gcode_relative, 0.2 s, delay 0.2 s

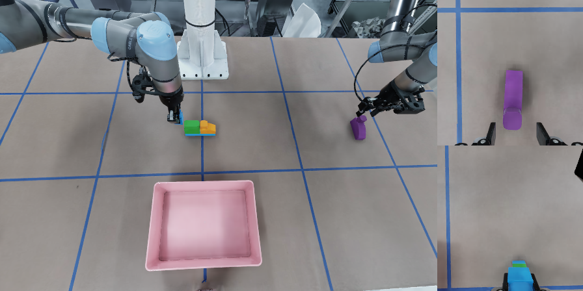R 427 -93 130, 0 0 -100, -100 5 0, 31. L 398 680 79, 0 0 -100, -2 -100 0, 59. Camera 807 6 707, -41 7 -91, 6 100 5

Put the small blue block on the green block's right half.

T1 G91 G1 X-0.1 Y-0.9 Z-1.1 A0.0 B0.0 C0.0 S0.4
T2 G91 G1 X0.0 Y0.0 Z0.0 A0.0 B0.0 C0.0 S59.6
